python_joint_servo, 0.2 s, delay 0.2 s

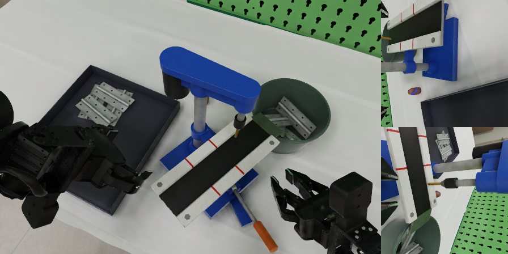R joints -3 -40 11 -114 -27 36 34, 491 -159 209, 55 71 -44, 79 -61 0, 27. L joints -95 62 -113 -138 -62 -17 -55, 394 113 246, 60 -24 -76, 38 93 0, 104. Camera 216 -96 772, 46 23 -86, 45 -89 0
right.servo_j([-0.045, -0.701, 0.199, -1.998, -0.480, 0.620, 0.593])
right.gripper.move(0.027)
left.servo_j([-1.666, 1.091, -1.973, -2.405, -1.083, -0.292, -0.959])
left.gripper.move(0.104)

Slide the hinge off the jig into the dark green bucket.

right.servo_j([0.084, -0.752, 0.087, -2.114, -0.524, 0.665, 0.548])
right.gripper.move(0.093)
left.gripper.move(0.105)
